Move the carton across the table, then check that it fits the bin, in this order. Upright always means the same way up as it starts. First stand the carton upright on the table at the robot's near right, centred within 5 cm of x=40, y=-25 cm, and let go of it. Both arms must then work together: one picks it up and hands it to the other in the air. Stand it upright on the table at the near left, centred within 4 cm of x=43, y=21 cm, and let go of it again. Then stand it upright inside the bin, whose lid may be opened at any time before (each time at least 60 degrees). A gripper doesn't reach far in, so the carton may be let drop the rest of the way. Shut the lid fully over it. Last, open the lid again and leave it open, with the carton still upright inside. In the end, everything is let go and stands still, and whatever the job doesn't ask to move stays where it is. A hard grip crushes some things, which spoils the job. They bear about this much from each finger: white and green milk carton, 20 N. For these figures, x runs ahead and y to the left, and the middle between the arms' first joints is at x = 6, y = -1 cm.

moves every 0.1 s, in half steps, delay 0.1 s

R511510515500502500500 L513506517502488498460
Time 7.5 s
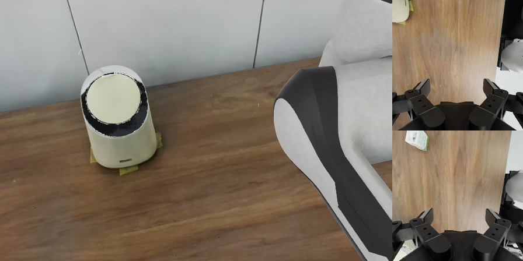C560 R545676341499600502522502403085e570614222 L423680314501600499521499402085e447614197

R522518532500504500500 L526510534504478498460
R546538565500510500500 L555524570506460496460
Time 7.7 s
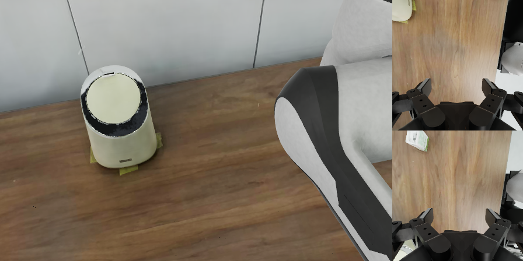C560 R547678343499600502521502402085e569613224 L426681317502600501529500404073e447613199

R560550586498512500500 L572530591508442495460
R569556597498512500500 L581534606511436493460
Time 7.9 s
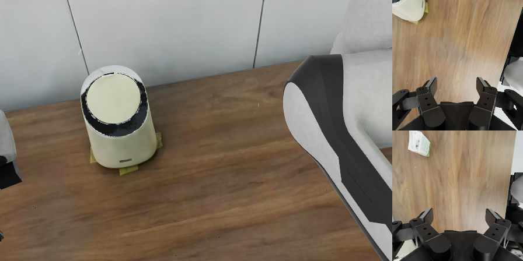C560 R553683351499600502516502401085e568610232 L433684326503600505549502413055e448611204

R568554595498512500500 L579532602510436495460
R566550593500512498500 L577530600510436495460
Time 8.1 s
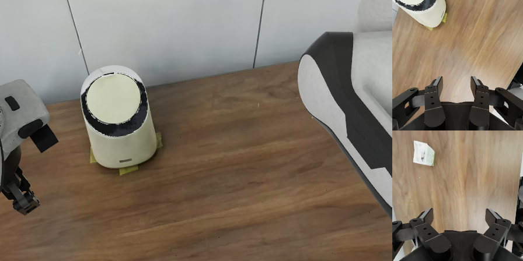C560 R560689362499600501511501401085e567607242 L441687337504599509569504427037e450609212

R566550593500512498500 L579530602508436495463
R566554595500512500500 L577530604509436493472
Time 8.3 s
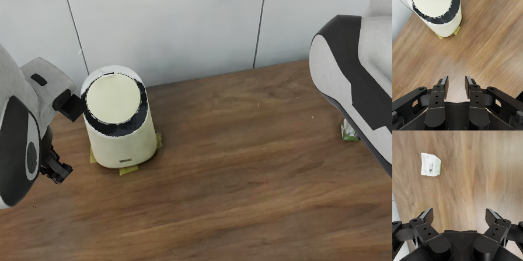C560 R567694371500600501506501400085e566605253 L449690347503599514584505446019e451607220

R566554595498512500500 L577530604510438495481
R562556589498514500500 L575532601510438495490
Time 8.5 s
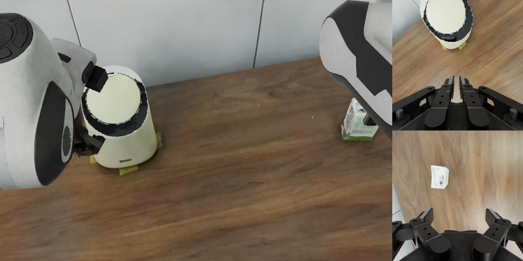C560 R574701380500600501501501400085e566605264 L457694357502598518595504468002e451606229

R556558586498514500500 L573534601510436497500
R534570557500512502500 L544544591508442497500
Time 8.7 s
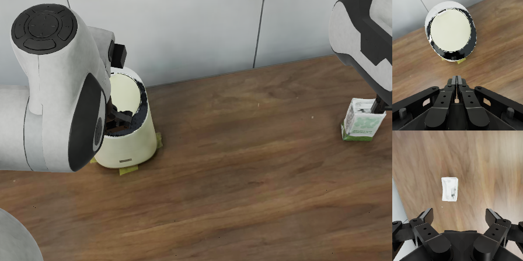C560 R580707389500600500496500400085e566606275 L465697367500598522600502491002e450605239

R518578529500510502500 L521552580508448497500
R502560506 L500546552506466496499
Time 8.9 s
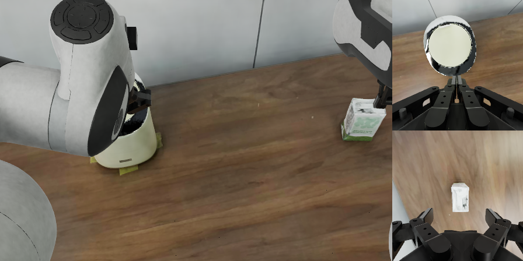C560 R582715392500600499492499400085e566608282 L468702375497597524599501511002e447606249

R500538502500504500500 L498530532504480498499
R500512502 L497508512502490500499
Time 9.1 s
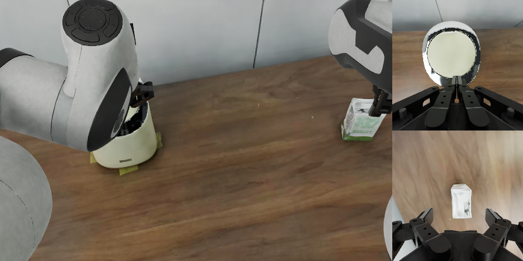C560 R583719393500600500491500400085e566608284 L467706379496597525598499519002e445607254

L502500504
hold
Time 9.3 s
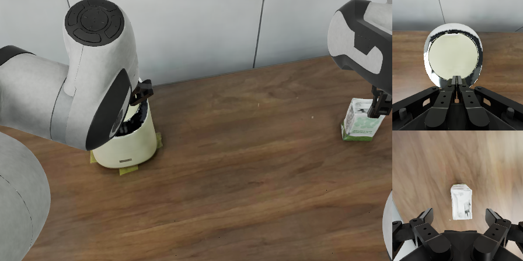C560 R583720392500600499491499400085e566609285 L467706379495597526598500520002e445607254

hold
hold
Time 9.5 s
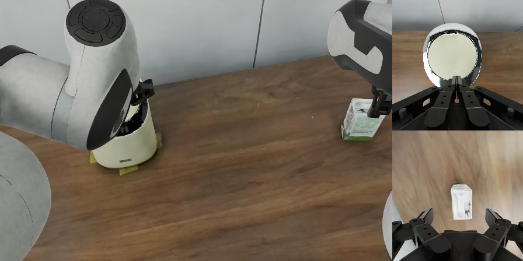C560 R583720393500600499491499400085e566609285 L467706379495597526598500520002e445607254

hold
R502524494 L496504504
R505546490500498500500 L494508506
R505560490 L491516509500496500499
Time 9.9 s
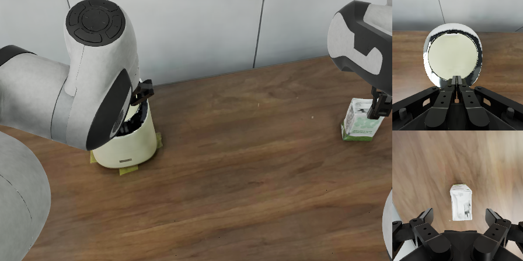C560 R583724391500600499491499400085e566609286 L467707380495597525598500520002e444607255

R502554498 L491518511500494500499
R500534500 L493514510
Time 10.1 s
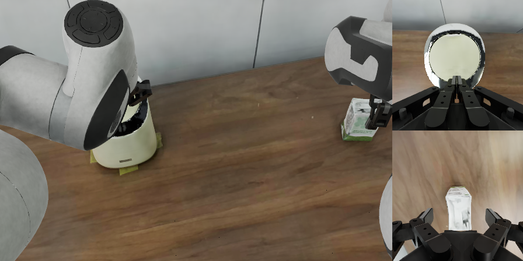C560 R583730391500600499491499400085e566610288 L466709380494597525598500522002e444607257

R500522500 L494508506500498500499
R500508500
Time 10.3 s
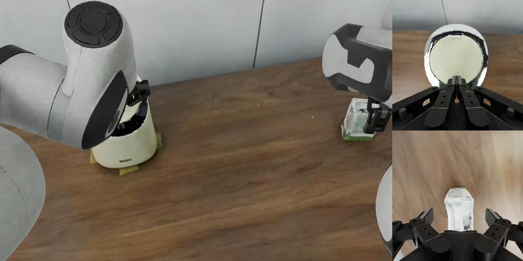C560 R583733391500600499491499400085e566610290 L465710381494597525597500523002e443608258

hold
hold
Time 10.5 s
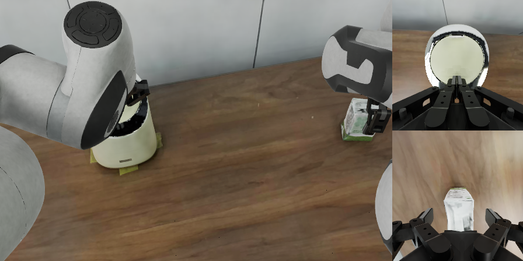C560 R583733391500600499491499400085e566611290 L465710381494597525597500523002e443608258

hold
R498498498500500500460 L500502502
R498498498500500500460 L500504502
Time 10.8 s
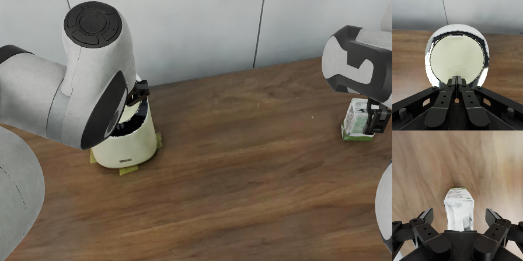C560 R583733391500600499491499400081e566611290 L465710381494597525597500523002e443608258

R498498498500500500460 L502504502
R500500496500500500464 L502504502
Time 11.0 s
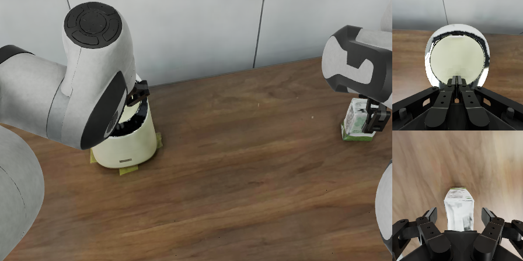C560 R583733391500600500491499400064e566611290 L465711381494597525597500523002e443608258

R500500496500500500473 L500504502
R500500498500500500482 L500506502
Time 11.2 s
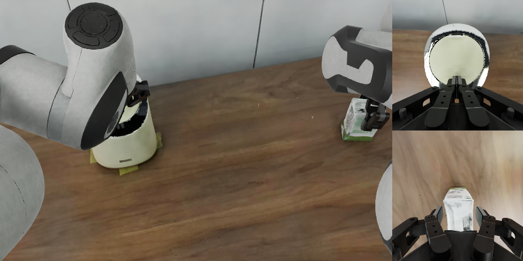C560 R583733391500600499491499400046e566610290 L465711381494597525597500523002e443608259

R500478500500498500491 L500506502
R500456500500496500500 L502504502
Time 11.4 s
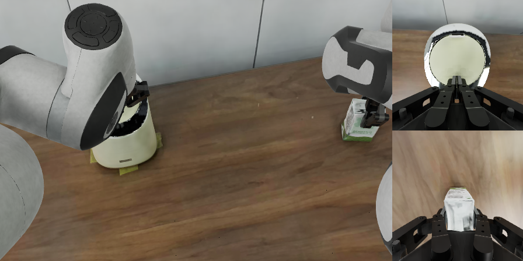C560 R583732391500600500492500400036e566610289 L465712382494597525597500523002e442608259

R484444477500492498500 L500504502
R465452453500490498500 L500504502
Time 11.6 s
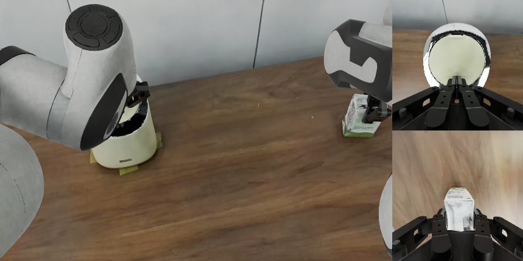C560 R583725390500600500495500400037e566609284 L465712382494597525597500523002e442608259

R439480424500488500500 L500504502
R428496409500490500500 L500504502
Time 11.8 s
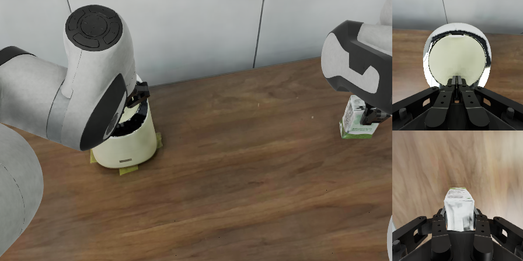C560 R576722383500600500499500400037e565606276 L465712382494597525597500523002e442608260

R427504403500490498500 L500504502
R425502403502490498500 L500506502
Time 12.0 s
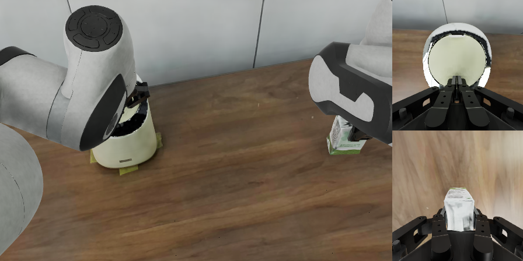C560 R568723372500600499503499400037e565605267 L465713382494597525597500523002e442608260

R424500405500490500500 L502506502
R426500405500490500500 L502504502
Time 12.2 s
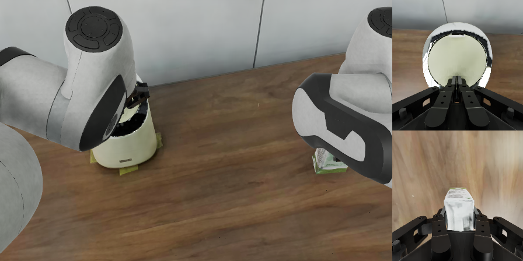C560 R560723362500600500507500400037e565605257 L465714382494597525597500523002e442609260

R426500407500490500500 L500504502
R426502409500490500500 L500504502
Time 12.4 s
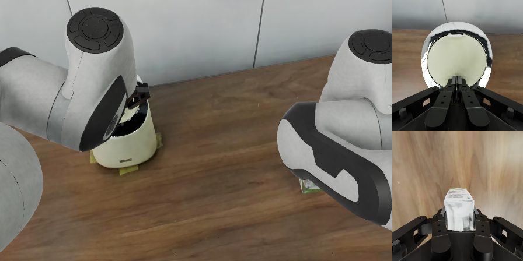C560 R551723351500600500512500401037e566606246 L465714382494597525597500523002e442609261

R445518430500490500500 L500506502
R463536455500490500500 L500506502
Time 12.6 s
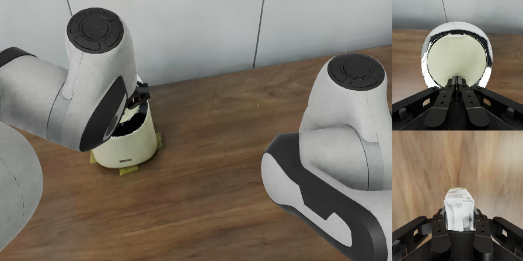C560 R546723344501600500516500401037e567606242 L465714382494597525597500523002e442609261

R485548485500494502500 L500508502
R494548498500494502500 L500508504
